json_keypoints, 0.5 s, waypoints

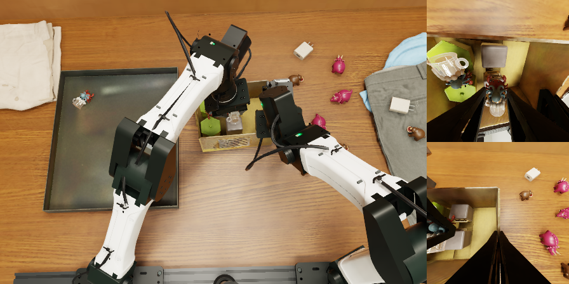R 385 -117 90, 66 2 -75, 5 -100 1, 4. L 392 -21 84, -5 -23 -97, 10 -97 23, 35. Camera 17 29 898, 34 0 -94, -2 -100 -1
{"right": {"points": [306.3, -119.3, 179.8, 384.9, -104.7, 89.5, 386.1, -128.7, 89.9]}, "left": {"points": [397.9, 6.4, 200.7, 394.4, -48.2, 90.4, 388.8, 5.5, 77.9]}}

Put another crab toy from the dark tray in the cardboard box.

{"right": {"points": [306.2, -119.5, 179.9, 384.9, -106.9, 89.6, 385.9, -126.9, 89.9]}, "left": {"points": [388.0, -0.4, 188.0, 379.1, -40.4, 74.8, 377.6, -21.1, 69.9]}}
